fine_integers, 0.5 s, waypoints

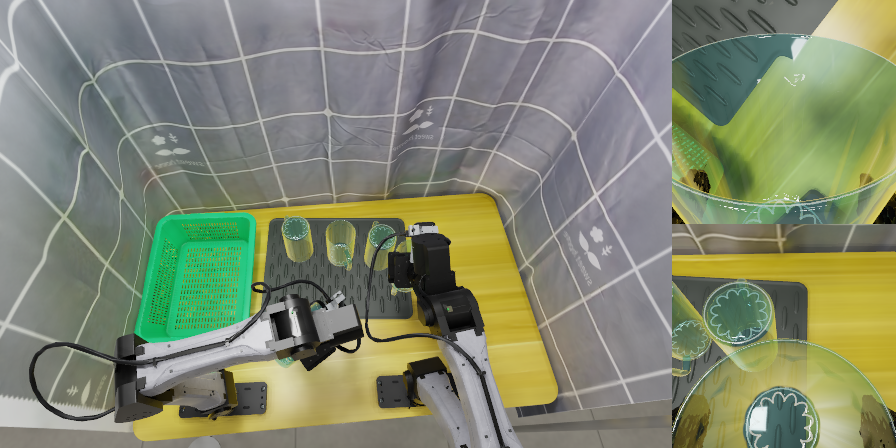R 248 -210 228, 71 -1 -71, -1 -100 0, 75. L 104 25 185, 28 3 -96, -80 -55 -25, 73. Camera -92 -31 992, 49 -2 -87, -4 -100 0
24786,-20983,22843,28976,-88,11997,7465,10402,2477,18480,-26053,14044,-3501,7295

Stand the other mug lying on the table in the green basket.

24770,-20986,22828,28978,-88,11991,4425,22825,11762,21923,-28930,6588,-8868,4409
